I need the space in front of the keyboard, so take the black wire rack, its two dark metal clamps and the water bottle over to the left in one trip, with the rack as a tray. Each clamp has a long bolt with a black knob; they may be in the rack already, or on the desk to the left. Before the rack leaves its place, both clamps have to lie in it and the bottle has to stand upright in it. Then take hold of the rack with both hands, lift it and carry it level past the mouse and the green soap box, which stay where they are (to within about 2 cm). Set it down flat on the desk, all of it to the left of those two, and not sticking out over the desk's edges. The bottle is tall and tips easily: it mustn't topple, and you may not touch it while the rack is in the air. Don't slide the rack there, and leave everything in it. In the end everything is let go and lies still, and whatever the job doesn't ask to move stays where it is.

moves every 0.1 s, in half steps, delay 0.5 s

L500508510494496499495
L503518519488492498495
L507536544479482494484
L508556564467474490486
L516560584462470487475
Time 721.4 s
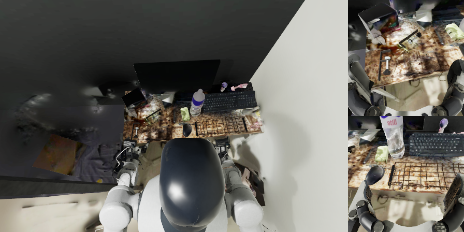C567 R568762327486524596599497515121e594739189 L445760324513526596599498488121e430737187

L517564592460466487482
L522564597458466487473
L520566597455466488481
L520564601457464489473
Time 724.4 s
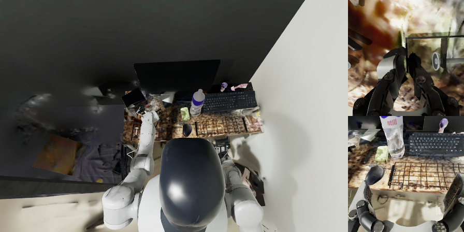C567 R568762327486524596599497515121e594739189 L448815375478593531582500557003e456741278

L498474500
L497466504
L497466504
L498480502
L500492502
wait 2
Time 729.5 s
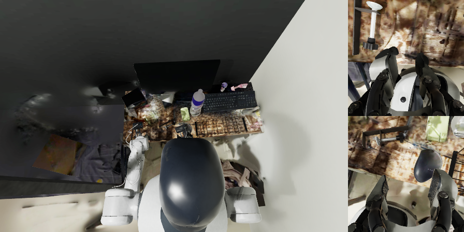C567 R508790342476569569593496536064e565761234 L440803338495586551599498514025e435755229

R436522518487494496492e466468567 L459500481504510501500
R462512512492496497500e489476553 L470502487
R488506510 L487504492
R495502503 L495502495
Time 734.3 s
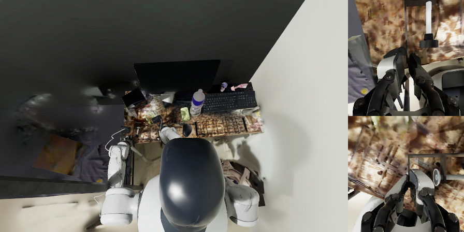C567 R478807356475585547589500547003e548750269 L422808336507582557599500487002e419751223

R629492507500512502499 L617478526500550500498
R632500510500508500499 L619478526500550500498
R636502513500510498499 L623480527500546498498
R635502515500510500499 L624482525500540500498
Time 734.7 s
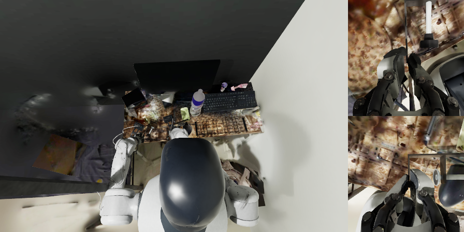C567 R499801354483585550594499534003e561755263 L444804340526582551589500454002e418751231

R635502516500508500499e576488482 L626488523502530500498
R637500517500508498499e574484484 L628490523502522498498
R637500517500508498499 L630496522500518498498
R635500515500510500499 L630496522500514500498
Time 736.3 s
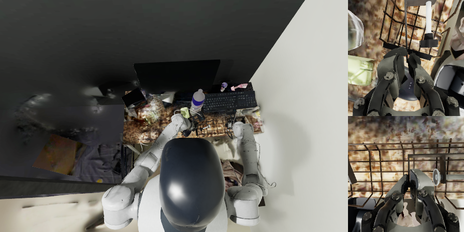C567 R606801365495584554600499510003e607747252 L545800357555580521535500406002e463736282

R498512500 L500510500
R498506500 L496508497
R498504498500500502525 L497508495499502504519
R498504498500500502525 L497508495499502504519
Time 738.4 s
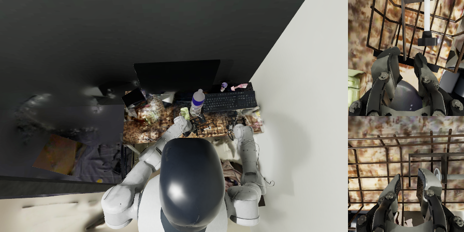C567 R607812364494585552600501510026e606748252 L544811357553582520534501406020e468731285

R399434532536476512530 L449452477496508499500
R394440539538476514521 L440456472498512502500
R392442541540476515530 L431464466497514504500
R390444540538476514520 L427466462495518503500e428506494
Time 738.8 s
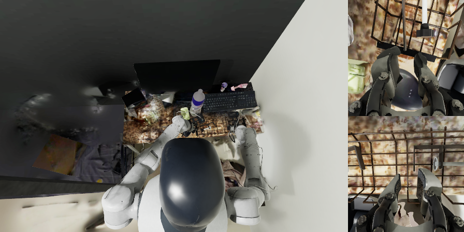C567 R603798360491580559599501514034e609748245 L539805355553582520535500406020e460736282

R390444540538476514529 L427468463493518505500e424496504
R391440543540476513520 L426472467497518508500
R400448538535478512526 L441474474497514504500
R409452535531480511517 L451480478497512504500e441480511
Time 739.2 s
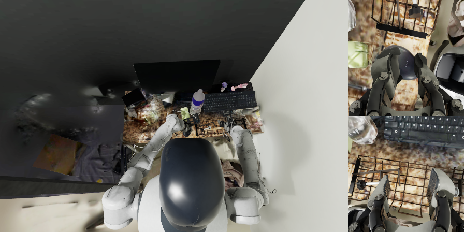C567 R585786368474562574595504530067e606750242 L530797350553583514528498404020e450741279

R437466526523486508514 L468486487497508504500e447474515
R461480516513492504506 L477492494501504504500
R483492507506496503500 L490494496
R493498503 L496498497e489492504
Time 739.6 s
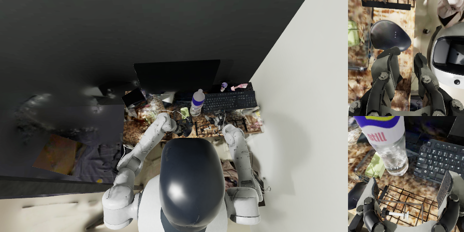C567 R562773376455535582588502547103e601752245 L516790342552585503515494401020e437741278

Le491494505
hold
hold
hold
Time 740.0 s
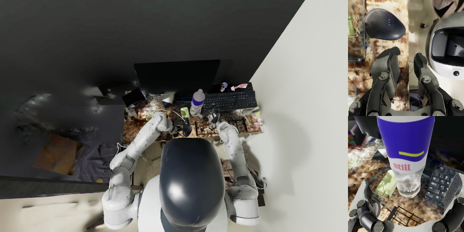C567 R551767381446521582584499555120e597753250 L510788340551586500510493401020e429738280

hold
hold
R492500511
R486500522
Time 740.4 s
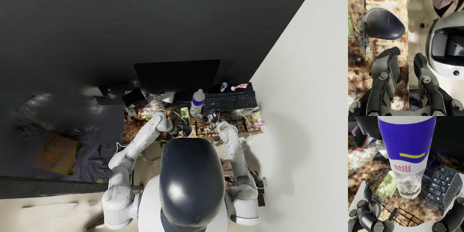C567 R551767381446520582583499555120e596753251 L510788339550586499510493401020e428737280

R475498538
R467498551
R462496557
R464496557
R472496544
R480496533
R493498517500502498460
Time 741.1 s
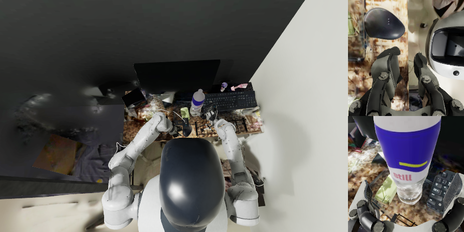C567 R547767386446520582583499556120e593753256 L510788339551586499510493401020e428737280

R499500506500502498460
R500502500500500500460
R500500500500500500473
R500500500500500500477
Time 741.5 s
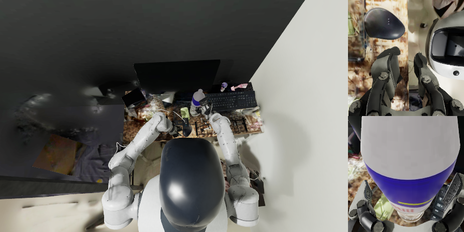C567 R540767396446520581583499556120e588751266 L510788339551586499510493401020e428737280

R500502500500500500479
R500502500500500500480
R500502500500500500480
R500494500
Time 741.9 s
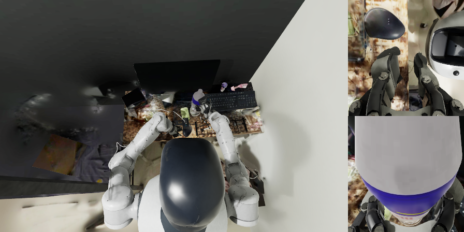C567 R540767398446520582583499555083e587751267 L510788339551586499510493401020e428737280

R500486500
R500468500
R502450500
R506448503
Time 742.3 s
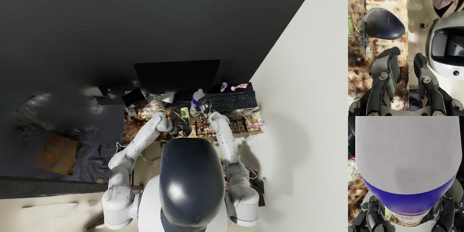C567 R540767398446520582583499555082e587751267 L510788339551586499510493401020e428737280

R505458505
R505474505
R505480505
R506486503
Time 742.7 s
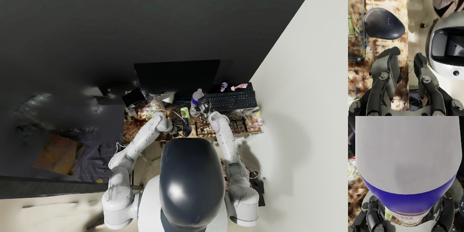C567 R539764397446522581583499556082e587751267 L510788339551586499510493401020e428737280

R506486503
R505486505
R503486505
R504486503
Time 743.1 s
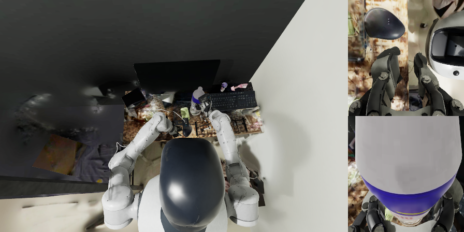C567 R539760397446521581583499556082e587751267 L510788339551586499510493401020e428737280

R504486503
R504486503
R506486503
R504486503
R504490503
R504492503
R502492502
R502492502
R504492503
R504492503
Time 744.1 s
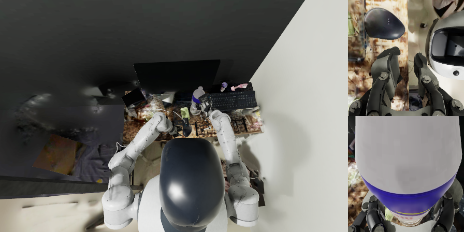C567 R539759397446521582583499555082e588751267 L510788339551586499510493401020e428737280

R502492502
R502492502
R504492503
R504492503
R511486498
R519480493500504500490
R542468481502508500490
R558460469502508500490
R576464460502512500490
R585468455502514500490
R587480450502514500490
R592488448502514498490
R594494447500514498490
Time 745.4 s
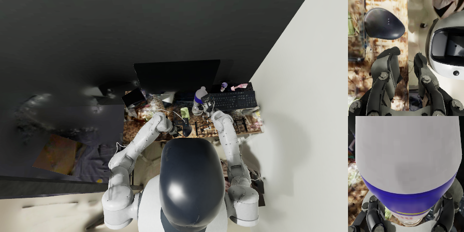C567 R544756394449521583585499553082e590751264 L510788339551586499510493401020e428737280

R594496447500514500490
R594496447500514500490
R594496447502516498490
R587502450502514498490
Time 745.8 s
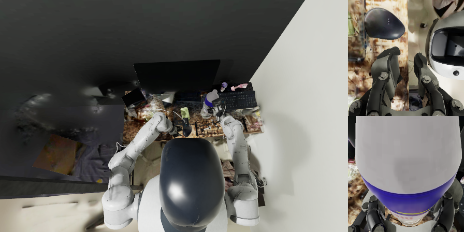C567 R564751384458521588590499544082e599752250 L510788339551586499510493401020e428737280

R581512453500512500490
R549530472500508500490
R522542488
R505548495
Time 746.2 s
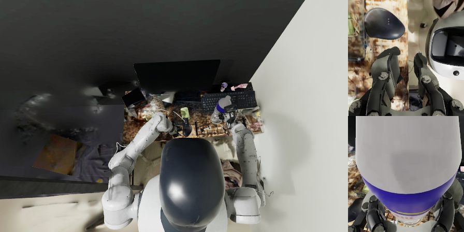C567 R583751373467521592594499534082e605751237 L510788339551586499510493401020e428737280

R502548498
R498534500
R498526500
R500514502
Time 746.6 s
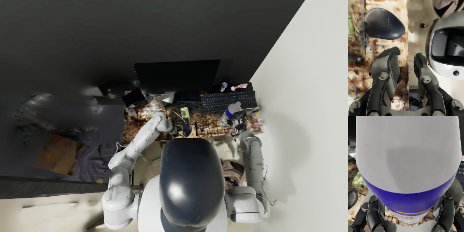C567 R593755367472520594596499529081e606750229 L510788339551586499510493401020e428737280

R500510500
R500506500
R500504500
R500504500500500500540
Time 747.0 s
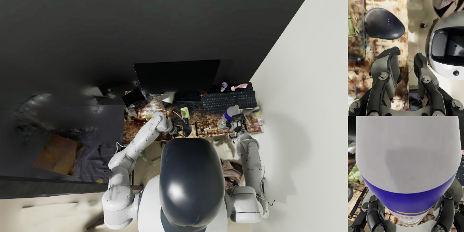C567 R593764366472521594596499528081e605751228 L510788339551586499510493401020e428737280

R500504500500500500540
R498506500498500500531
R498506498498500500511
R500506498
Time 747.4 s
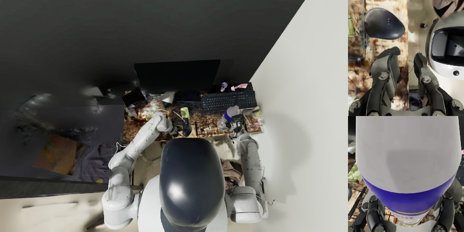C567 R594765366472520594596499528081e605751228 L510788339551586499510493401020e428737280

R500504500
R500504500
R500506498
R500506498
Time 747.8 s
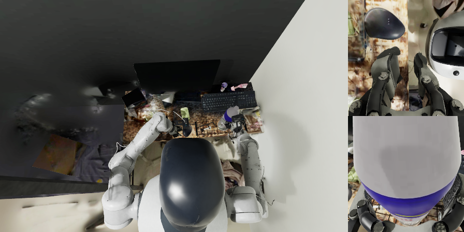C567 R593765367472520594596499529120e605751228 L510788339551586499510493401020e428737280

R500506498
R500506498
R500506498
R500506498
R500504500
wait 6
R505500485 L502502500
R509500469 L504502501
R518500438 L510504500e493482515
R527500413 L516506501e495480519
R533504400499498496500 L515512505
R536506396497496493500 L522512504
R548524429488482478486 L532514501
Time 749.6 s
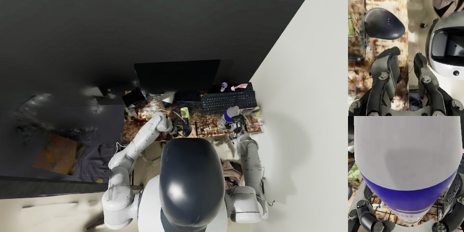C567 R594766364472520594596500528120e605750223 L510788339550586499510493401020e428737281

R557540463480468462486 L536516502e524492516
R566542495477462456477 L542518501e530490517
R561544510475462455484 L542520505
R560540518477462454478 L548522504
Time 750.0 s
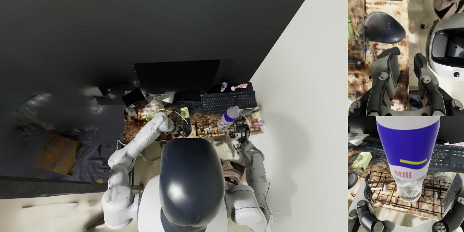C567 R599765348471520594595498530120e607745212 L513789340550586500510493401020e428735283

R556542517477460454485e582408593 L548522504
R558540520477460456478e572398601 L548520502
R560544514475458453484 L546520504
R560542516477460454477 L542520503
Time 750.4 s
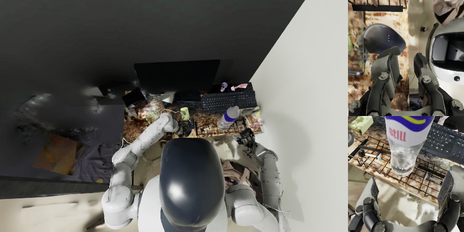C567 R609774341458542580583481553097e619734213 L520793340551586500510494401020e434734285

R557534524479460456485 L538518502
R552528531481462458478e500454608 L532516501
R565532525477458454485e493444612 L528512503
R572534520476456449480e483448615 L522510502
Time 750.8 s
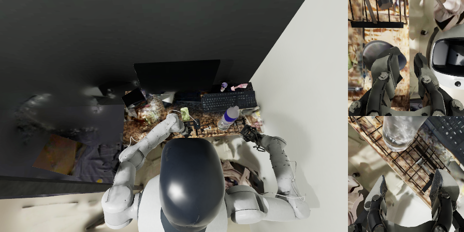C567 R619784343456569557554470578070e633719232 L530797341551586500510494401020e443734287

R576534521474456447487e469464612 L518508501
R563520523481466458489e469476590 L512506500e511486510
R537502522490480476495e476486557 L508504501e507488509
R515498509496492489500 L499504504
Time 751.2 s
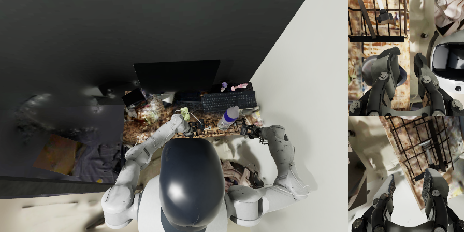C567 R628794346465587535523472593042e633715250 L537800342551586500510493401020e451732288

hold
hold
hold
hold
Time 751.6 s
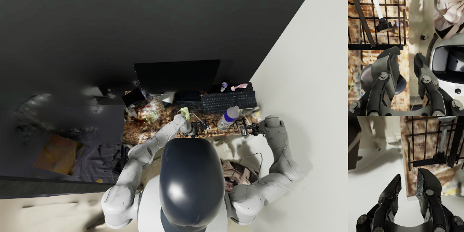C567 R638801348485598515492483598024e629710266 L541801342551586499510493401020e454731289

hold
hold
hold
R502512502 L506510499496500499500
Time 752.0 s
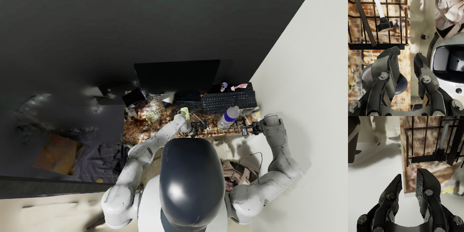C567 R639801349488598514490485598023e628709269 L540802342551586500510493401020e455730290

R504524503 L510522500492500499500
R497534504 L512530500
R495536503 L512532500
R493536503 L514530498
R496534501 L514528498
R496530501 L512524500
R496528501e480506523 L510522500
R496518499498500502490e487500518 L504512501500500502491
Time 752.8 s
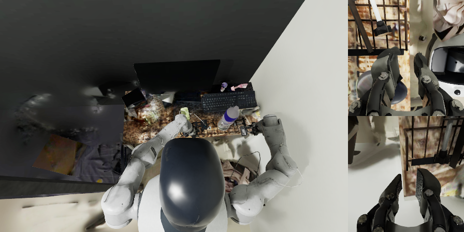C567 R640806350488598514490484598023e625711271 L543807342551586497510490401020e461728290

R504504499498500498490 L498504500500500502491
R502500502500500498494 L498500502500500500495
hold
hold
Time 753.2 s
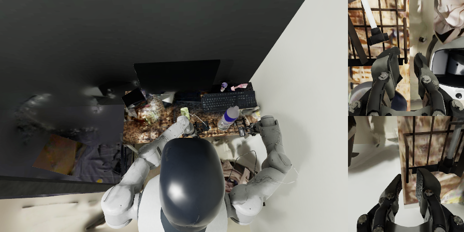C567 R639811351488598514490484598023e623714274 L546811341552586496510490401020e468726289

hold
R498500502500500502488 L500502502500500500487
R500500502500500502488 L500502502500500500487
L500500500
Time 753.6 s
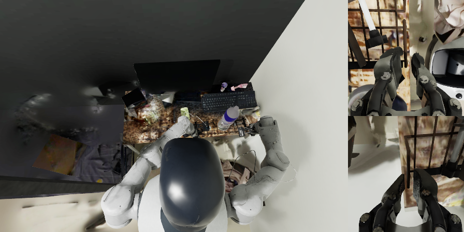C567 R639813351488598514490485598013e621714276 L547812341551586496510490401012e471725289

hold
hold
hold
R500496502502500498498 L500498500502500500496
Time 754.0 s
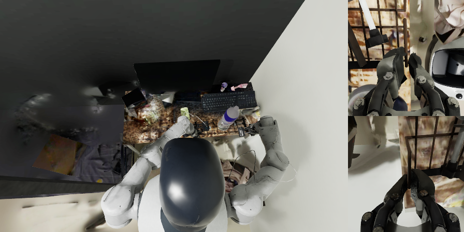C567 R639813350487598513490486598004e621714276 L547813341551586496510490401004e471725289

R500494502506500499498 L500494500504500501496
R500490500506500501498 L500490500506500501496
R502484500508502501498 L504486501506500499496
R504484501506502501498 L504484501e472502510
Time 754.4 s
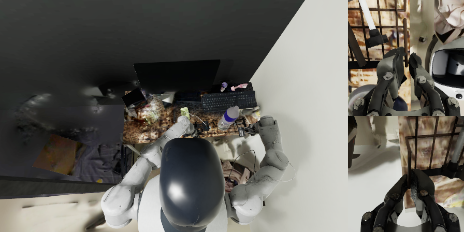C567 R639813350487598513490486598004e621714276 L547813342551586496510490401004e470725289

R504484501 L504484499502500498496e478496511
R502488502 L501488504
R503492505 L501492504
R504494503 L504496503
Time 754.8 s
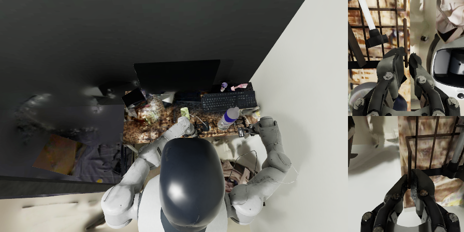C567 R638812351488598516490483598004e623713274 L546812341550587499510493401004e467727289

R504494503 L504496503
R504494503 L504496503
R504494503 L502496502
R504494503 L504496503
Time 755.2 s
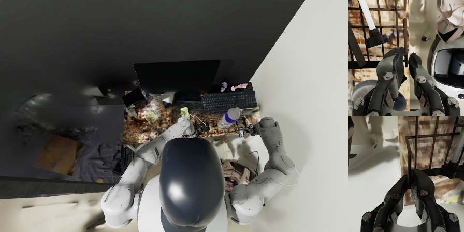C567 R638810350488598517490481598004e625712271 L546810341550586500510494401004e463727290

R502494502 L504496503
R502496502 L502496502
L502496502
L502496502
L502496502
L502496502
R500492502 L500490502
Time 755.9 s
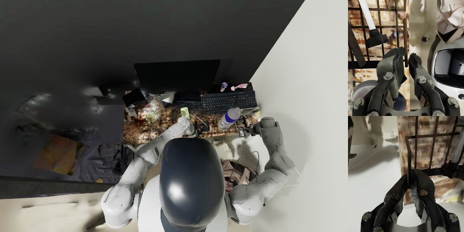C567 R639810350488598518490481598004e625712271 L546810341551586500510494401004e463727290

R498486502498500500498 L498484502498500500497
R492470501 L492470501
R486458500498500500498 L486458502496500499496
R467454501496500499498 L467454503
R449456502 L449456502498500498496
R421474501 L423474501
R408490495 L407490499
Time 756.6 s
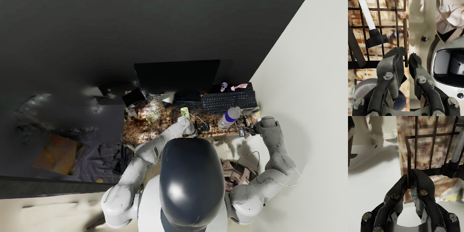C567 R638808350488598517490482598004e626711271 L546808341550586499510493401004e461727290

R398500491 L397498497
R396502491 L395498497
R396502491 L395498497
R394504492 L395500499
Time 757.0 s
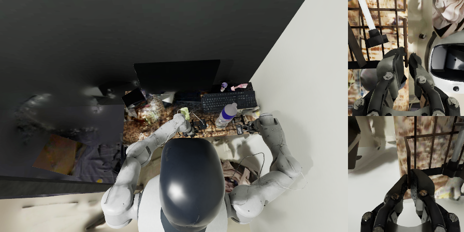C567 R629799351488598515492484598004e628707268 L537800341551586498510491401004e449728291

R393504494e485498528 L395500499
R393504494e480496533 L393498498
R395500495 L393498498
R395500495 L395498499
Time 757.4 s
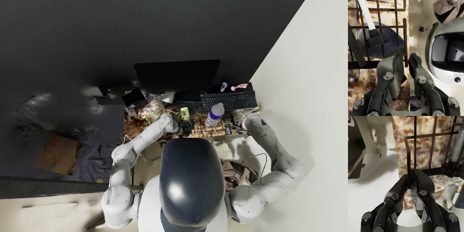C567 R609798350488598515492484598004e629705268 L517799340551586497510491401004e431730288

R394502492 L393498498
R394504492 L392498500e441466478
R394504492 L392500500e444462481
R392504490 L391498500
